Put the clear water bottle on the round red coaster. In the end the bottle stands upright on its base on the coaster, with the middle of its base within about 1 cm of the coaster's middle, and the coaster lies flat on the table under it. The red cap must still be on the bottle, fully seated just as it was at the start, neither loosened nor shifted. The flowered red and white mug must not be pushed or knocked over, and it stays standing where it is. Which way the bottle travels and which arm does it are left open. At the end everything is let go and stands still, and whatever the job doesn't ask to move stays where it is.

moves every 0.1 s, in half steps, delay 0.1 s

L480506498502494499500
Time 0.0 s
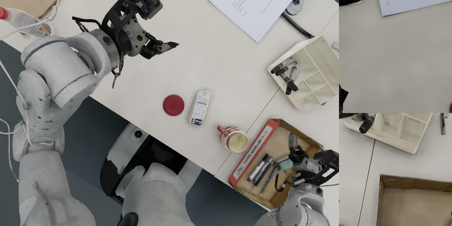C600 R612650201537548580590503457121e559650093 L497620281561559553564503424121e410628205

L461512498502488496500
L443522496502482496500e463502441
L433526495502478496500e461500430
L439526493502482499500
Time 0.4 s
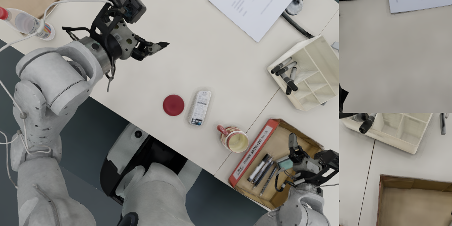C600 R612650201537548580590503457121e559650093 L486624281555556562574502433121e406630195

L441524492503482498500
L433522495503478498500
L429526493502478496500
L452518495502484496500
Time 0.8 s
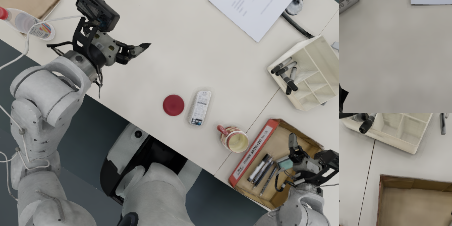C600 R612650201537548580590503457121e559650093 L474628281547553570582502443121e404631183

L452520495502484499500
L439520496503480498500
L427526494503478498500
L449520494503484498500
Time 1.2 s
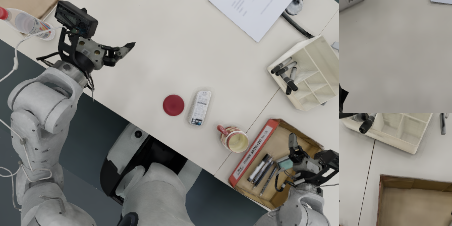C600 R612650201537548580590503457121e559650093 L463632280538551577589502454121e406632171

L451520493503484498500
L439520493503482498500
L429526493503478498500
L450518496503484498500
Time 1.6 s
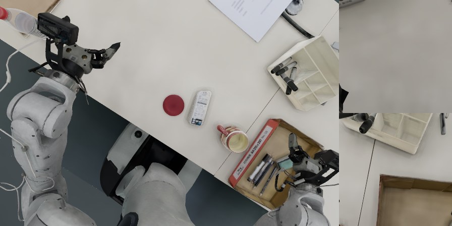C600 R612650201537548580590503457121e559650093 L451636280528547584595502467121e409632159

L451522493502484499500
L436524496504480500500
L426530495503476498500
L447522495502484499500
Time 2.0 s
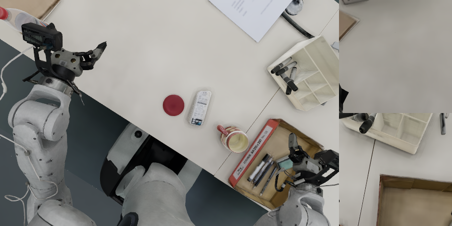C600 R612650201537548580590503457121e559650093 L441640280518544588598502479121e412632151

L449520494502484499500
L436522496504480500500
L425530493504476500500
L447522495502484499500
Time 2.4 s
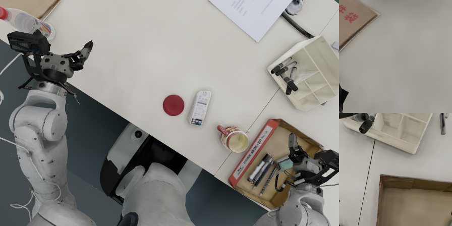C600 R612650201537548580590503457121e559650093 L429644279507541591600502492121e415632146

L449522494502484499500
L436522496504480500500
L425530493504476500500
L446522494503484501500
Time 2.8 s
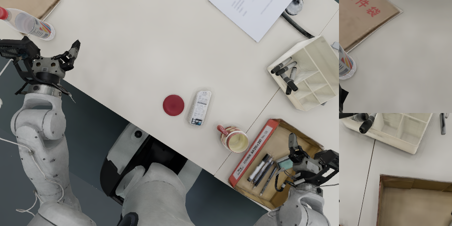C600 R612650201537548580590503457121e559650093 L418648279495538592600501505121e419632143

L449522494502484499500
L436522496504480500500
L427526494504476500500
L450520496503484501500
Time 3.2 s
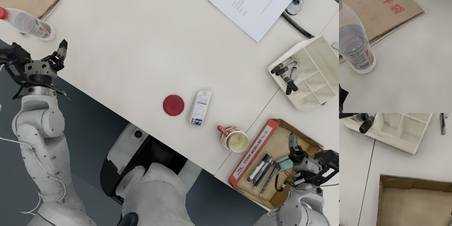C600 R612650201537548580590503457121e559650093 L406652278483536592598501518121e422632142

L457516496503486501500
L455516496504484500500
L457516496504486500500
L466514498503490501500
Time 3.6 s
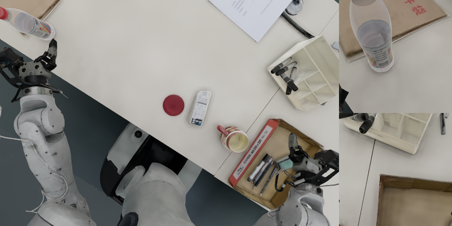C600 R612650201537548580590503457121e559650093 L398655278474533591596500527121e424634142

L473510498500492500500
L477508498500492500500
L480506498503494501500
L485506498503494501500
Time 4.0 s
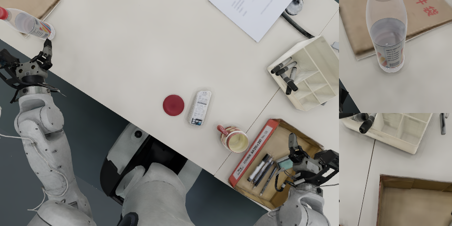C600 R612650201537548580590503457121e559650093 L393657278469532590595501532121e425634143

L486508497
L487506499500496500500
L486504500500494500500
L487502501
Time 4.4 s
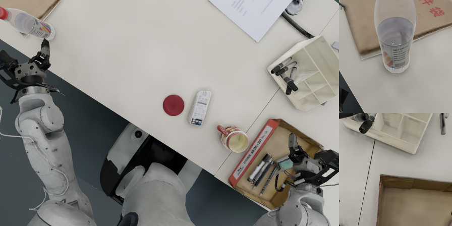C600 R612650201537548580590503457121e559650093 L390658278467532589594501535121e425635143

L493502500
L496500500
hold
hold
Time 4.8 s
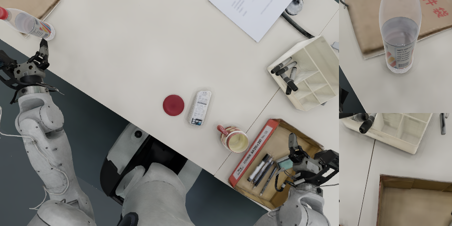C600 R612650201537548580590503457121e559650093 L390658278466532589594501535121e425635144

L495508510
L492518521503500501500
L490530537506500501500
L489542547
L487542555503500501495
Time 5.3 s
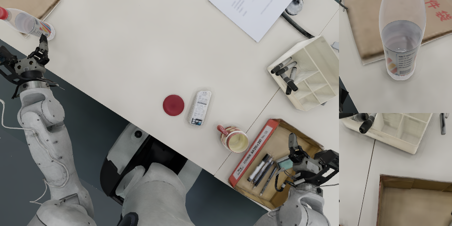C600 R612650201537548580590503457121e559650093 L387664284465529589593500536121e424637150

L485538562503500501495
L492524543
L491516541500502500492
L484514550501502502493
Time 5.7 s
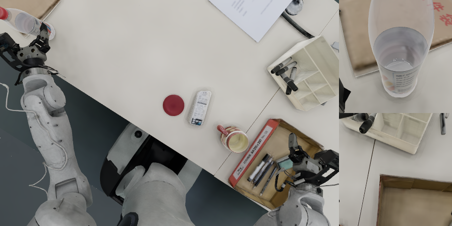C600 R612650201537548580590503457121e559650093 L384669294466528590593500536113e422640160

L487510546503500501492
L492508533500500500495
L499504517500500500460
L500500507500500500460
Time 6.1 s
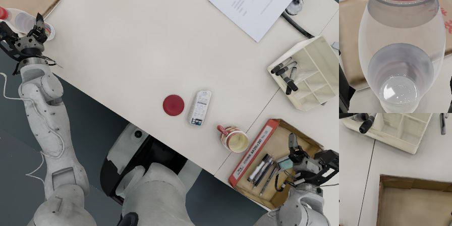C600 R612650201537548580590503457121e559650093 L382671300465527590593500536093e421641166

L501502502500500500460
L501500502500500500460
L501500502500500500460
L501500502500500500460
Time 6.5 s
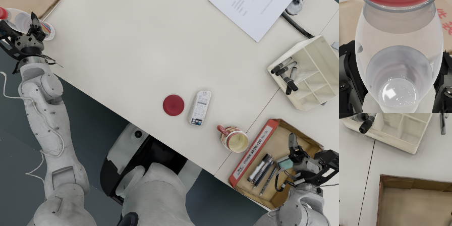C600 R612650201537548580590503457121e559650093 L382671301465527590593500536069e421641167

L500500500500500500460
L500484500
L500468500
L498440501
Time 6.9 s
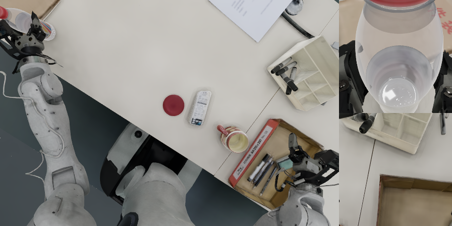C600 R612650201537548580590503457121e559650093 L383669301466528590593500536069e420641167

L496424500
L498444501
L498476501
L497496499
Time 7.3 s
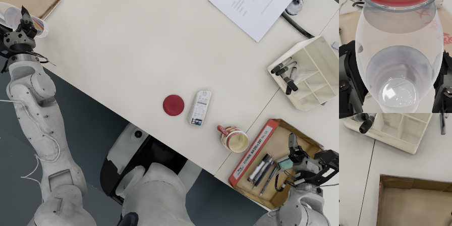C600 R612650201537548580590503457121e559650093 L383660301466527590593500536069e419640165

L497496499
L497496499
L497496499
L497496499
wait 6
L518498491500506500490
L533496481500514500490
L553498471497520499490
L561500466497522499490
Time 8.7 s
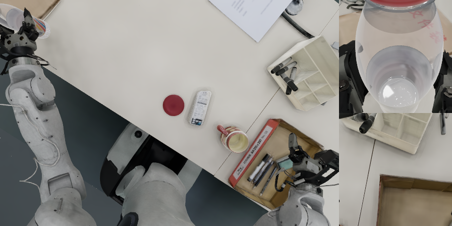C600 R612650201537548580590503457121e559650093 L388658298473527592596500528069e418639161

L555500470500520500490
L554502469500518500490
L560504464497522499490
L568504462497524499490
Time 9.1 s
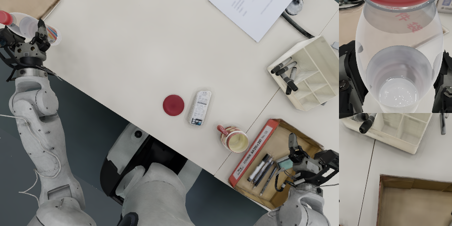C600 R612650201537548580590503457121e559650093 L400657291487527595599500513069e418636153

L544504472500516500490
L547504473500516500490
L557504467499520498490
L568506462499524498490
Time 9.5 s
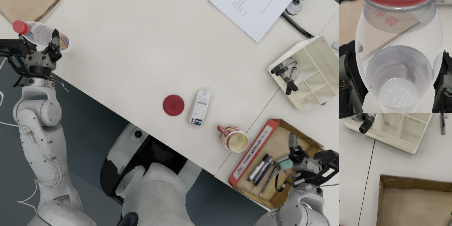C600 R612650201537548580590503457121e559650093 L411657285501527596600500499069e417633147

L544506472498516501490
L544506472498516501490
L559504465500522500490
L567506460497524499490
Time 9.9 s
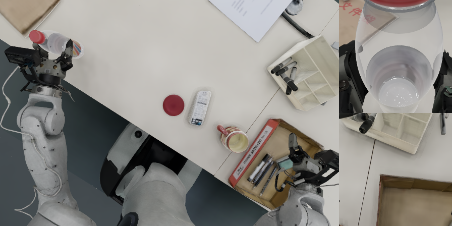C600 R612650201537548580590503457121e559650093 L421657278514526595599501485069e417630141

L544506472497516499490
L545504474500516500490
L559504465500520500490
L567506460497524499490
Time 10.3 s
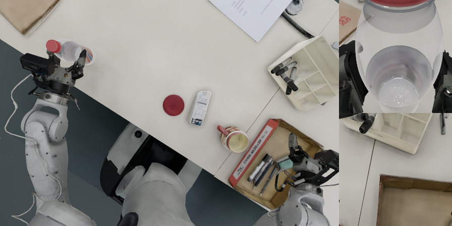C600 R612650201537548580590503457121e559650093 L432657272527526593596501472069e416626138

L544506472497516499490
L544504472500516500490
L559502465500522500490
L567504460497524499490
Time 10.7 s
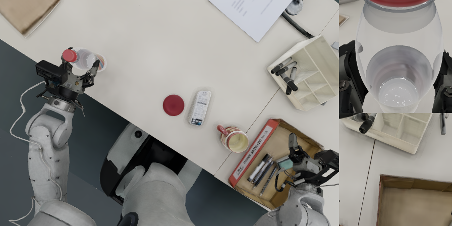C600 R612650201537548580590503457121e559650093 L442657265540527588591501459069e415623135

L544504472497516499490
L546502471500516500490
L559502465500522500490
L567504460499524498490
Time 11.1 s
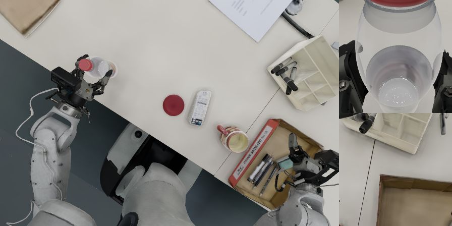C600 R612650201537548580590503457121e559650093 L452657259551527581585500447069e413621133

L544504472500516500490
L546502471498516501490
L559502465498522501490
L567502460499526498490
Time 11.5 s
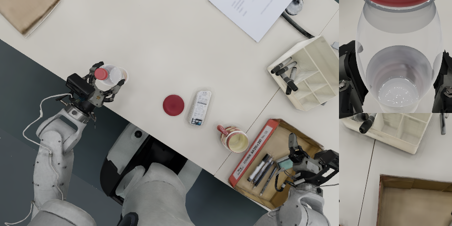C600 R612650201537548580590503457121e559650093 L463657252562527574577501436069e412619133

L544502472499516498490
L546502471500516500490
L558502464500522500490
L569500459499526498490
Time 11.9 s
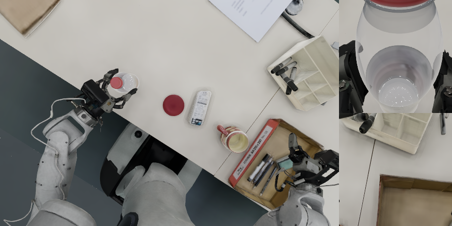C600 R612650201537548580590503457121e559650093 L473657246571527565567501426069e410619134

L546500471500516500490
L546500471500516500490
L558500464499522498490e473496524
L567500460499526498490e468496532
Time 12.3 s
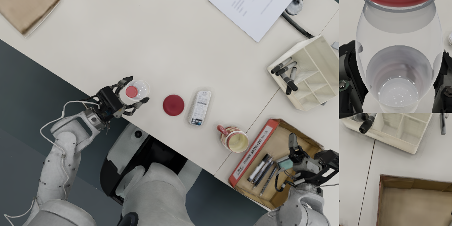C600 R612650201537548580590503457121e559650093 L483657239580527554556501417069e407619136

L546502471500518500490
L546502471500516500490
L558500464500522500490
L567498460500524500490e478508540
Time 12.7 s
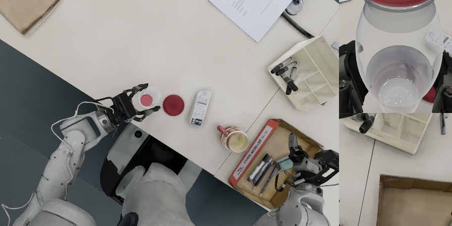C600 R612650201537548580590503457121e559650093 L494658231587528541542501409069e403619142

L545498474500516500490e476502537
L539498475499516498490
L537500477499514498490
L537500477500514500490
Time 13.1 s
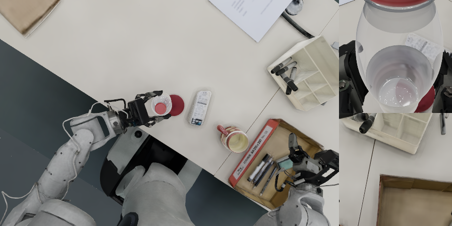C600 R612650201537548580590503457121e559650093 L501657227591527532533500406069e400620147

L530502481500512500490e489504528
L524500485500510500490e487502527
L514502491
L510504494
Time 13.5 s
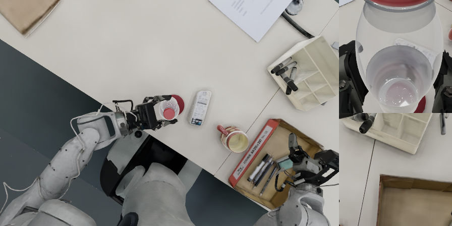C600 R612650201537548580590503457121e559650093 L505657224593527526527501404069e399621151

L512502493500504500490
L514502491e495502518
L515502493500506500490e491502520
L514502491497506499490
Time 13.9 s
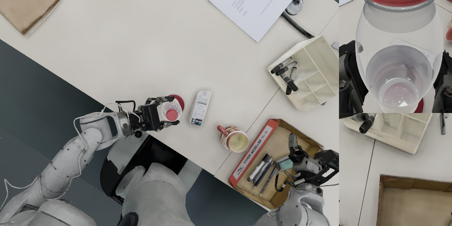C600 R612650201537548580590503457121e559650093 L507657223593527524525501403069e398621153

L512502493
L507502493500504500490
L505502497
hold
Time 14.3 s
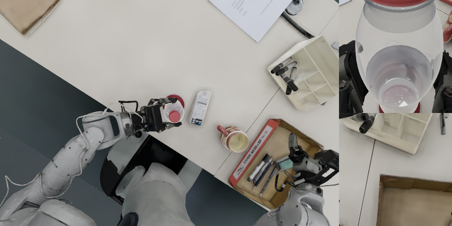C600 R612650201537548580590503457121e559650093 L509657222594527522523501403069e398622155

hold
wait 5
L500516500
L502532499
L502538499
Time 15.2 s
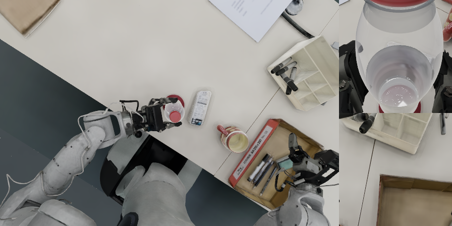C600 R612650201537548580590503457121e559650093 L509661222594527521522501402069e398623155

L500530500
L501524502
L501520502
L501514502
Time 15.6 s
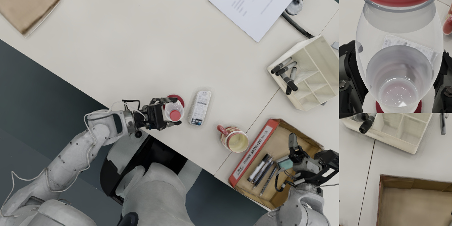C600 R612650201537548580590503457121e559650093 L509666221594527521521501402069e399624156

L499512503
L499510503
L501512502
L501512502
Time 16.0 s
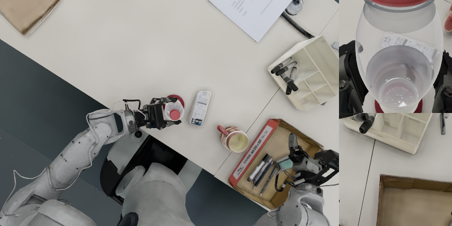C600 R612650201537548580590503457121e559650093 L509669221594527521521501402069e400624156

L501510502
L499506503
hold
hold
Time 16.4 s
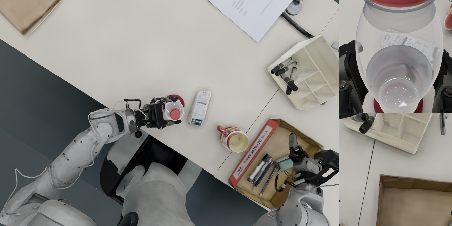C600 R612650201537548580590503457121e559650093 L509670221594527521522500402069e400625156

hold
L501498502500498500528
L501498502500498500528
L500500500500500500523
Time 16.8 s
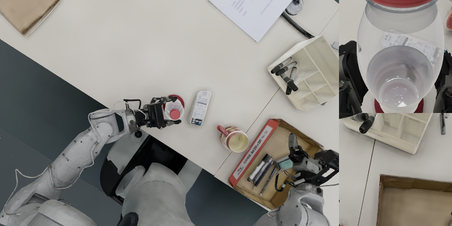C600 R612650201537548580590503457121e559650093 L509670222594527522522500403090e400625156

L499502498500500500506
hold
hold
hold
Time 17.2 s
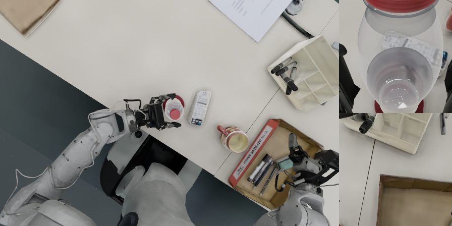C600 R612650201537548580590503457121e559650093 L509670222594527522522501403095e400624156

L487496499498500501506
L475492494498500501506
L460478492501500502512
L450468489500500500509
L442450487499502503512
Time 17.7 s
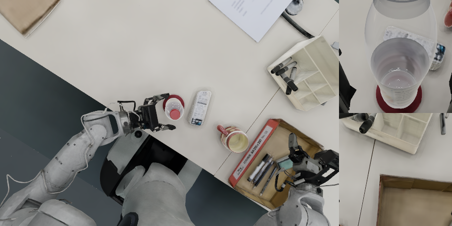C600 R612650201537548580590503457121e559650093 L502666220594527522523500403109e396618153

L437438486500502504508e448420485
L445432487502500506507e452416488
L452436488500500507500
L463444490
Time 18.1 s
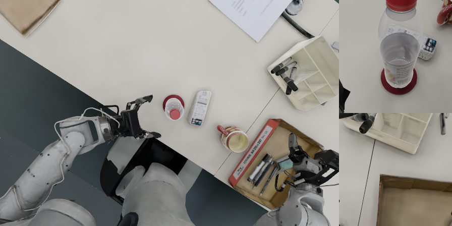C600 R612650201537548580590503457121e559650093 L491653218593530522523500403118e388605150

L471456492500502504500
L485476495e485464502
L496492498e489480509
L501498497
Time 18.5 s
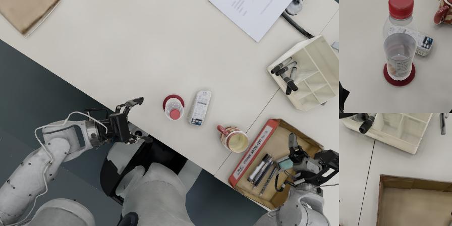C600 R612650201537548580590503457121e559650093 L487648217592533522523500403118e386597148

L502496499
L502496499
L502496499
hold
hold
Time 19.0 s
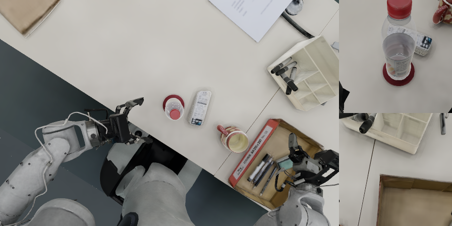C600 R612650201537548580590503457121e559650093 L487648217592532521523500403118e385596148

hold
hold
hold
hold
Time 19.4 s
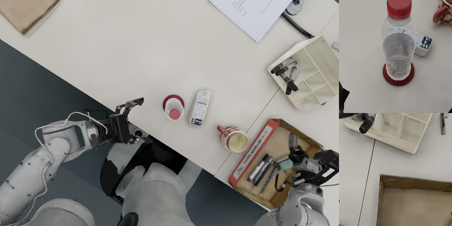C600 R612650201537548580590503457121e559650093 L487648217592532521522500403118e385596149

hold
hold
hold
hold
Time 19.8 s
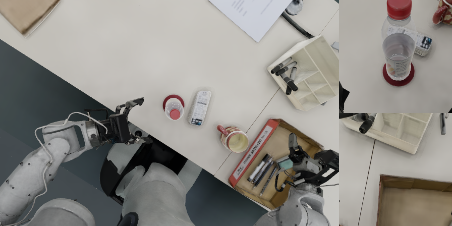C600 R612650201537548580590503457121e559650093 L487648217592532521522500403118e385596149

hold
hold
hold
hold
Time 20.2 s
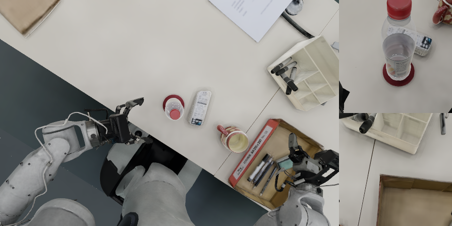C600 R612650201537548580590503457121e559650093 L487648217592532521522500403118e385596149

done
